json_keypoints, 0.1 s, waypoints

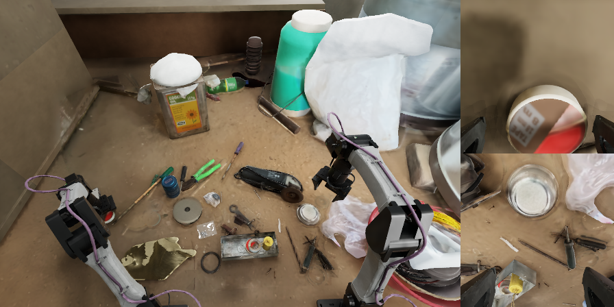R 340 -282 201, -8 8 -99, -71 -70 0, 65. L 368 602 25, 10 5 -99, 53 -85 1, 79. Camera -61 72 916, 64 -2 -77, -3 -100 -1
{"right": {"points": [349.3, -292.1, 320.2, 370.0, -252.3, 201.0, 309.2, -312.0, 201.0]}, "left": {"points": [356.2, 595.9, 144.5, 394.2, 559.7, 25.7, 341.4, 643.5, 24.6]}}

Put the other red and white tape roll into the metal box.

{"right": {"points": [350.0, -292.3, 319.9, 369.8, -252.5, 200.7, 310.0, -312.3, 200.8]}, "left": {"points": [356.3, 592.0, 139.0, 394.0, 555.3, 20.2, 340.9, 639.8, 19.2]}}
